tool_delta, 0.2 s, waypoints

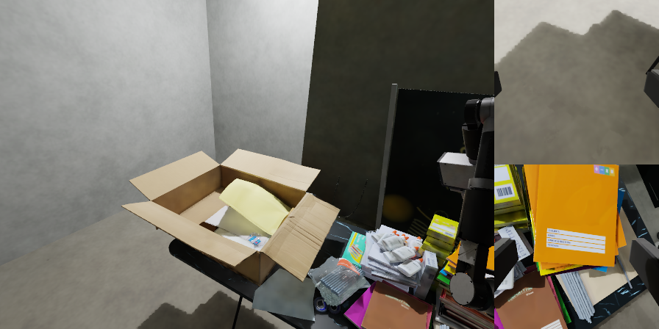R 616 362 503, 48 87 3, 47 -23 -85, 61. L -406 1051 518, 1 66 75, 100 -2 0, 82. Base. Head 0 24. Camera 762, 0 42 91, 100 0 0

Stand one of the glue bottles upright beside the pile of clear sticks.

R500500500500500500499 L500500500500500500500 B509504508
